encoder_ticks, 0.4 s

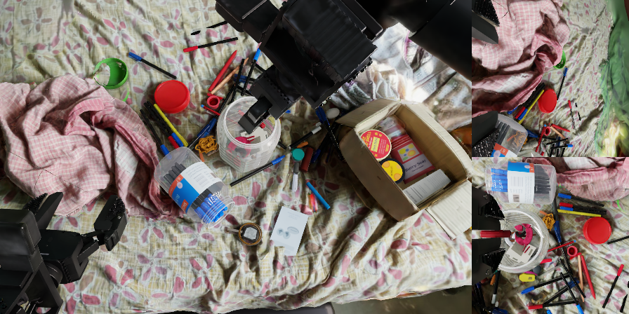R joints -91 -33 78 -82 -152 78 -64, 457 -73 228, 13 20 -97, 62 -78 -8, 10. L joints 20 17 19 -162 47 80 18, 375 225 171, 81 -12 -57, -16 -99 -1, 82. Camera 212 -8 753, 32 -4 -95, -11 -99 0
1009,1676,2938,1114,317,2936,1321,10,2280,2238,2262,208,2586,2954,2252,82

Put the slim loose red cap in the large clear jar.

1068,1686,2886,1084,472,2920,1395,0,2280,2238,2262,208,2586,2954,2252,82
